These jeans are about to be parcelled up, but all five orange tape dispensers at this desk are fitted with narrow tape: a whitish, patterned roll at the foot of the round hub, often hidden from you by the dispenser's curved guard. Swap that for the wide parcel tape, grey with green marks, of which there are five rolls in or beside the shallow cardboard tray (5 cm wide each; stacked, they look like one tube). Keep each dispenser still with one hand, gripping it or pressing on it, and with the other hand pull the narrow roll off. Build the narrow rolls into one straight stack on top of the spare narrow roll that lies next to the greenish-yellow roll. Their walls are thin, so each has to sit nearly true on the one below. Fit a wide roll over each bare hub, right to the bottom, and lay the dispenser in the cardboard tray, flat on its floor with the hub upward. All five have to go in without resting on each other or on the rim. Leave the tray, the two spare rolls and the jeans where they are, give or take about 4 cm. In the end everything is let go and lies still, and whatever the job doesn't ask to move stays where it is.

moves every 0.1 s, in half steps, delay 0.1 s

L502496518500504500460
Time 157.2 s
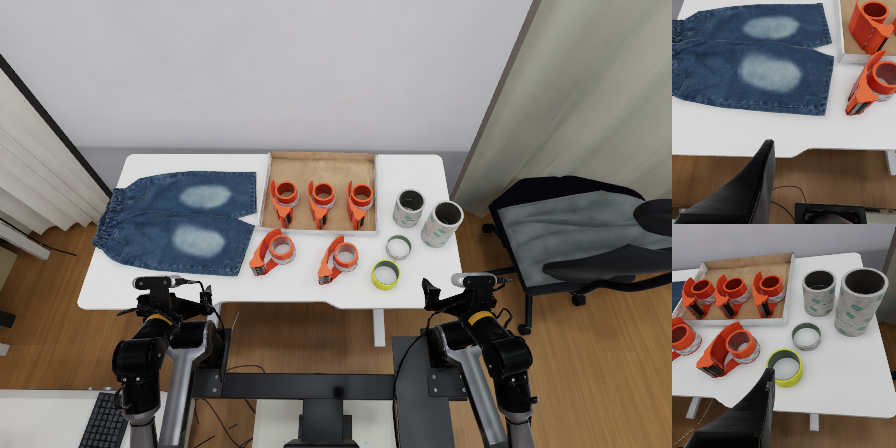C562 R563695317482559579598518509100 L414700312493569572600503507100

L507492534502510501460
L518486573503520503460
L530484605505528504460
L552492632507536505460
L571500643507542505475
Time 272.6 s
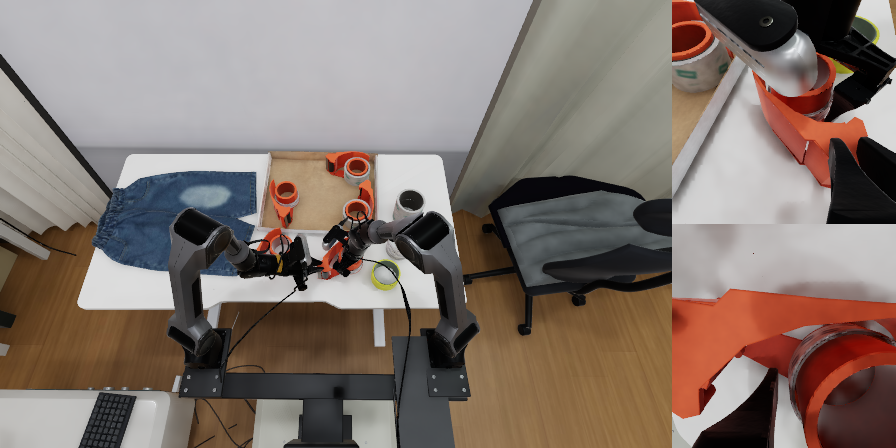C562 R511762357488599509558499581095 L490747345579557521525501403012

R502504501 L498504499
L498504499
L498504499
L498504499
L498504499
L498504499
L498504499
R500498500500502500467 L498504499
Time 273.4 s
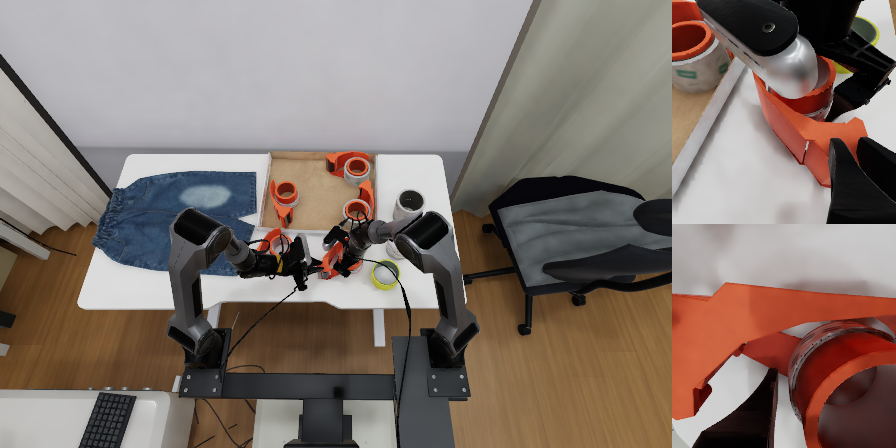C562 R512763357489599509558499582095 L490747345579557521525501403012

R500498500500502500467 L498504499
R500498500500502500477 L498504499
R498498499500500500477 L498504499
R498500499500500500477 L498504499
R498482499 L498504499
R500466500 L498504499
R501444498 L498504499
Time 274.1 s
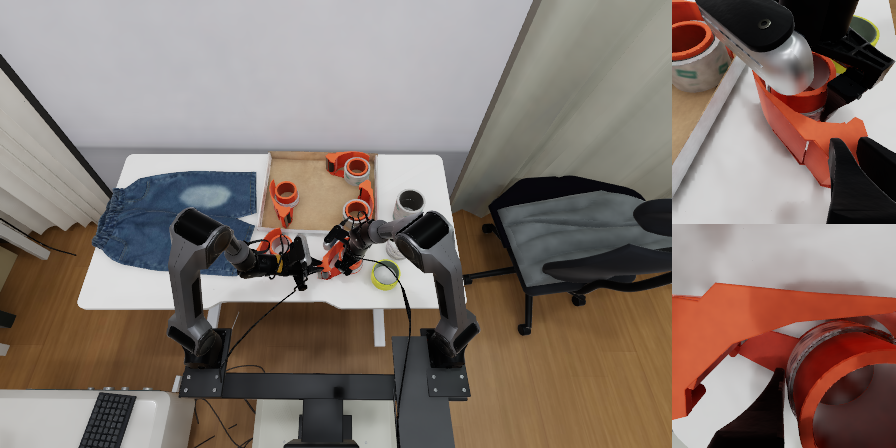C562 R512763357489599509559499581086 L490747345579557521525501403012

R501430498 L498504499
R501424498 L498504499
R498424499 L498504499
R498424499 L498504499
R498422499
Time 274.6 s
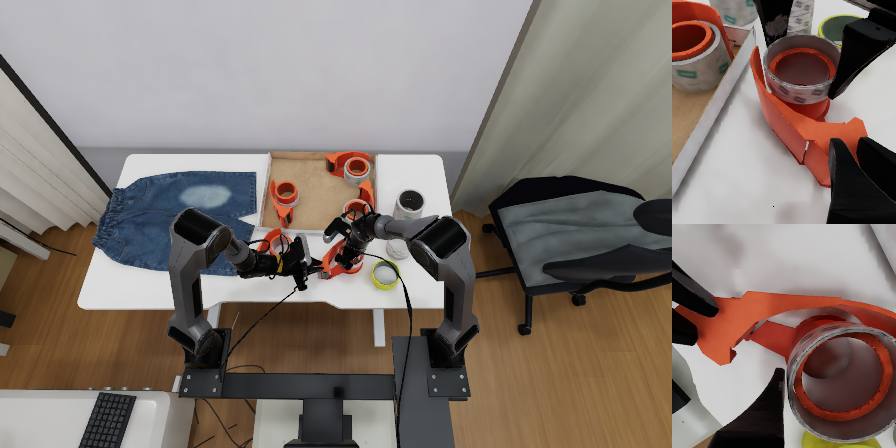C562 R512750357488599509560500580086 L490747345579557521525501403012

R509434503500508500490
R518444509501518498490
R538462518499536497490
R554472528499550497490
R572480537498570499490
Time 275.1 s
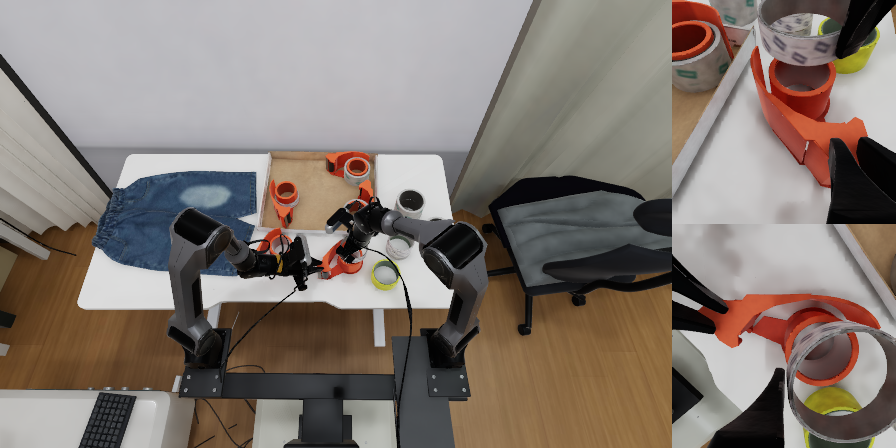C562 R515740358490599509569500573086 L490747345579557521525501403012

R586486540498582499490
R594490534498588499490
R600492528499590497490
R599492521499588497490
R598492517498588499490
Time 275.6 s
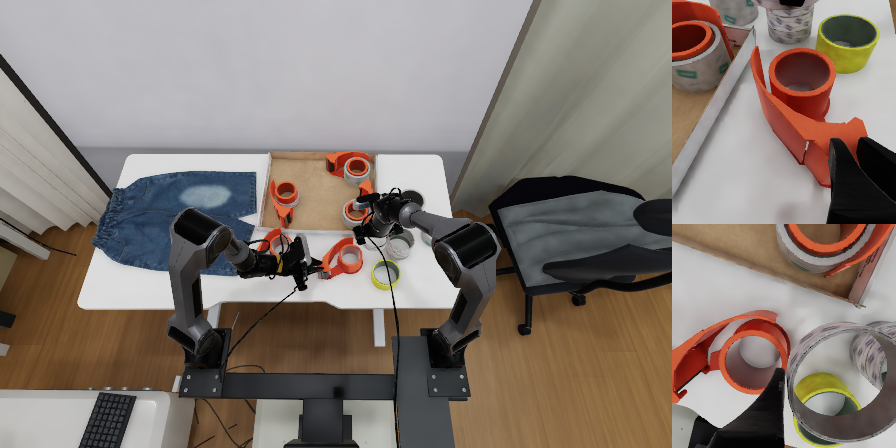C562 R531738366496599514597500523086 L490747345579557521525501403012

R588492511500578500490
R578492507501568498490
R563504504501550498490
R552514502499536497490
R538520501499522497490
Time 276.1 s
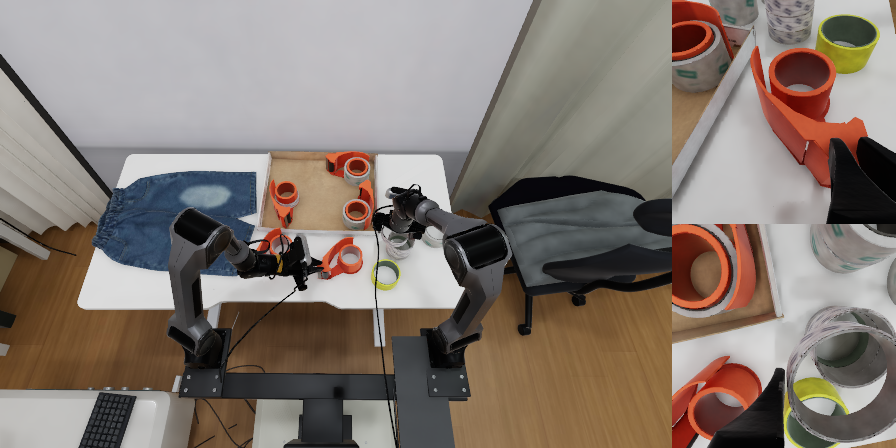C562 R546737369503599514597501474086 L490747345579557521525501403012

R526520503501512498490
R518518504501506498490
R514516503
R510510502
R509506499
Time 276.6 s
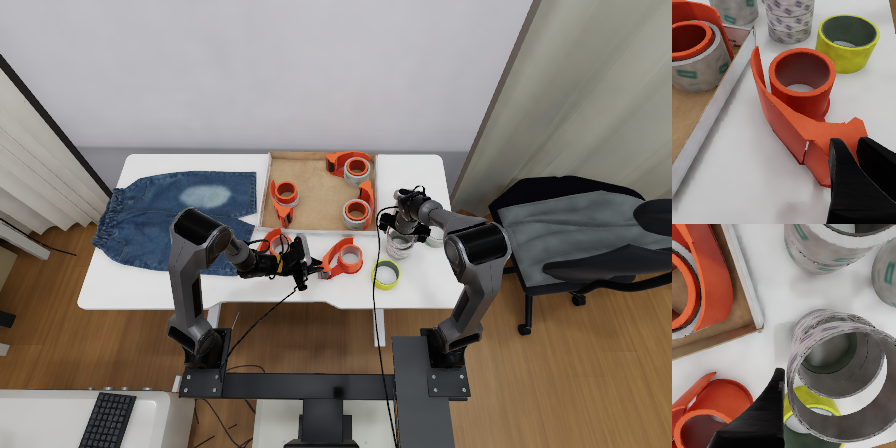C562 R550740369505599513594500467086 L490747345579557521525501403012

R507504498
R507504498
R506504500
R506502500
R506502500
R504502499
hold
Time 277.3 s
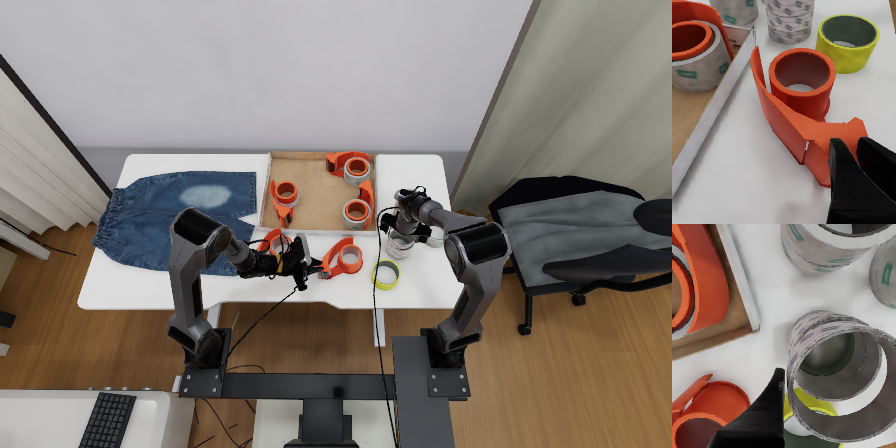C562 R551741369505599513594499467086 L490747345579557521525501403012

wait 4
R502506501
R504512501
R504514501
R504514501 L498504499
R503514503
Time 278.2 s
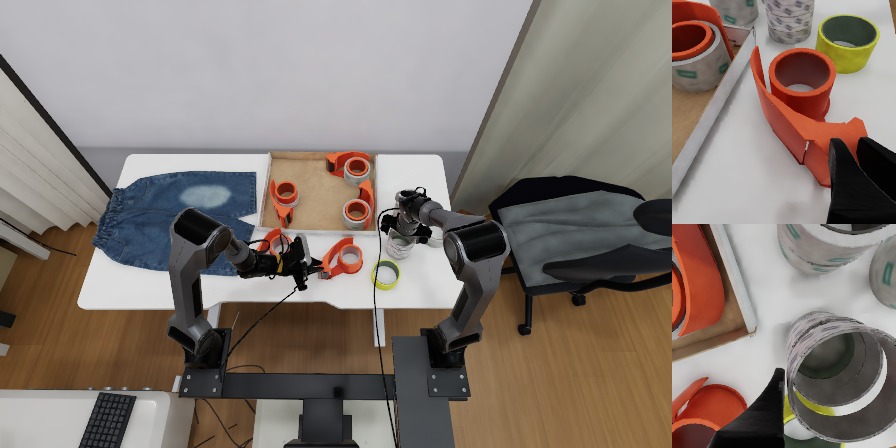C562 R551743369505599513594499466086 L490747345579557521525501403012

R503512503
R502508501
R500506500
R500504500
hold
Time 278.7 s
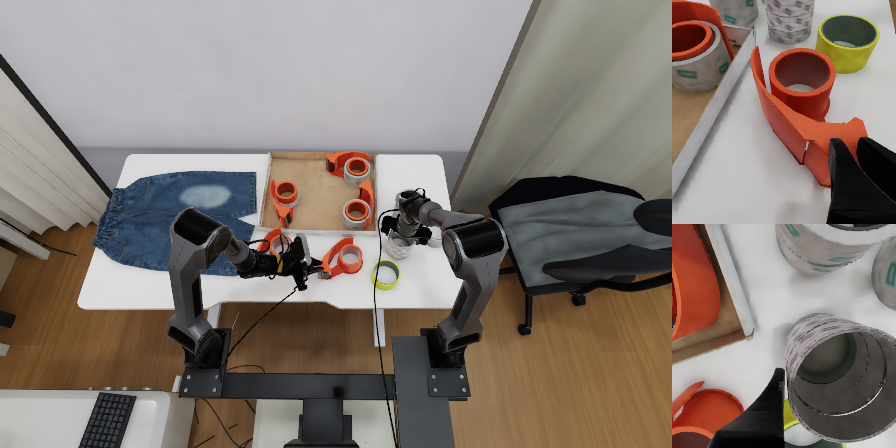C562 R552745369505599513594499467086 L490747345579557521525501403012

hold
hold
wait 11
R500502500500500500515
R500502500500500500515
R500500500500500500512
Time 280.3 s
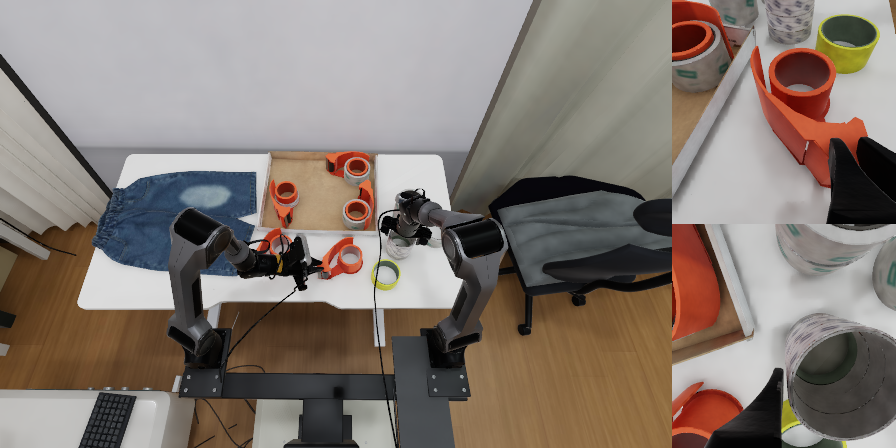C562 R552745369505599513594499467093 L490747345579557521525501403012

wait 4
R500498500
R500496500 L498504499
R500488500
R500478500
R501462498
R500448500
R499442515
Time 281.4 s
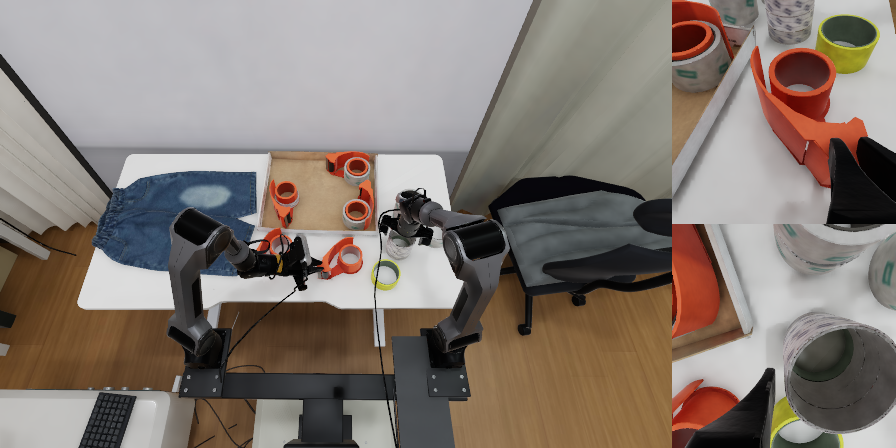C562 R552743369506599513594499467100 L490747345579557521525501403012

R500442528501498503500
R506452560499494502500
R511458585497490501500
R521472610497484501500
R529484617496482501500
